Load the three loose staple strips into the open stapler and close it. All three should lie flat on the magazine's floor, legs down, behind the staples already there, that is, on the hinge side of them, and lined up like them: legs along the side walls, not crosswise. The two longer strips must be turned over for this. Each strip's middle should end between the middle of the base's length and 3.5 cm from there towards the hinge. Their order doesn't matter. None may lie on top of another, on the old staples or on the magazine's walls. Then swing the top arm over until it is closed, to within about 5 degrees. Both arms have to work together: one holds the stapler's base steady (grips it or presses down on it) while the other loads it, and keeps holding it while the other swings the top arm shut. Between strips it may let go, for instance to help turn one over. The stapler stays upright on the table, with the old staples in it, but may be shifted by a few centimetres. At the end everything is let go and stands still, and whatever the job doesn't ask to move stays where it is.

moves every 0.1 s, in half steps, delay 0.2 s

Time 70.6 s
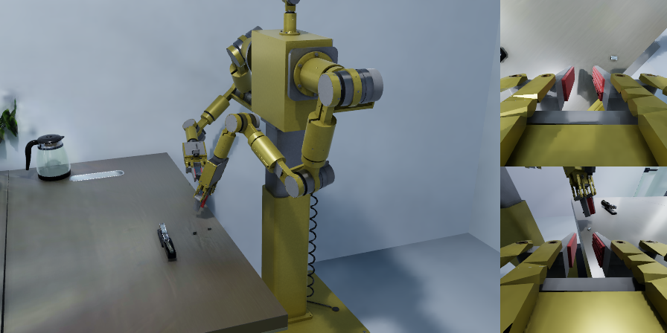C520 R451700776518534408402500481024e490638901 L454707724464592517543500590028e537661666 E500539

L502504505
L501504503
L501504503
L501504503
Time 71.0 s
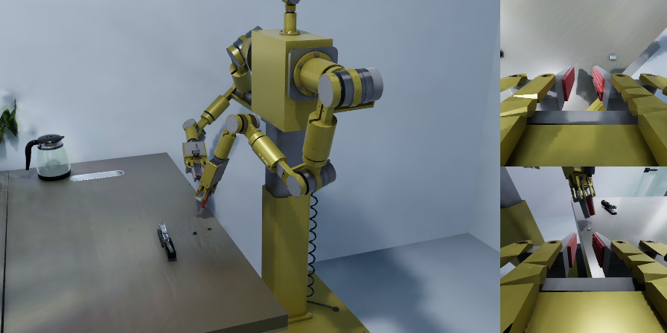C520 R451700776518534408402500481024e490638901 L454708724464592517543500590028e538661667 E500539

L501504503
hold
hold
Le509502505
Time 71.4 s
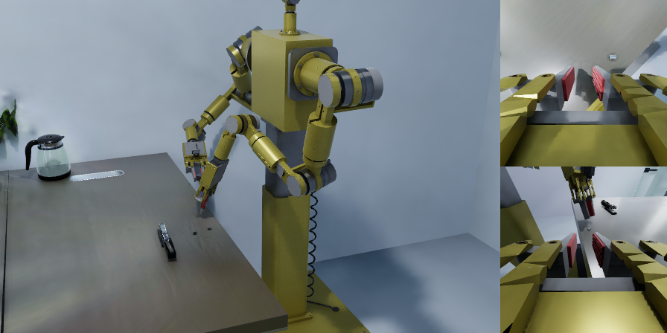C520 R451700776518534408402500481024e490638901 L454708725464592517543500590028e539661667 E500539

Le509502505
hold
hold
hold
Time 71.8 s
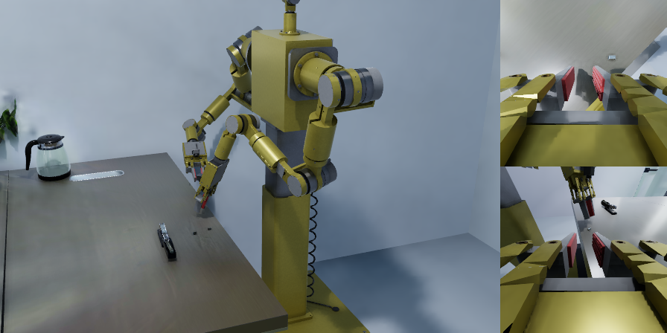C520 R451700776518534408402500481024e490638901 L455708725464592517543500590028e539662668 E500539

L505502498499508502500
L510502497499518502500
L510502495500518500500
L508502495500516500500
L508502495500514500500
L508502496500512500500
